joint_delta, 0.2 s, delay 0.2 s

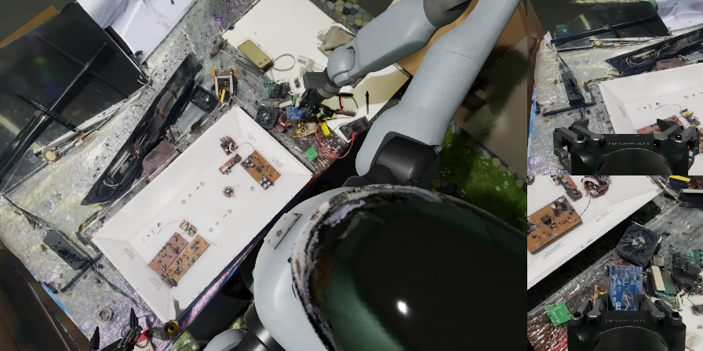R joints -97 -26 3 115 68 -9 -8, 283 -403 116, 23 20 -95, 72 -69 3, 38. L joints 112 -69 -90 -114 -13 28 68, 292 459 223, 74 -31 -60, -38 -93 1, 102. Camera 101 35 1076, 14 -17 -97, -78 -63 0

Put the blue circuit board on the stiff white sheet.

R553477368456539589481493
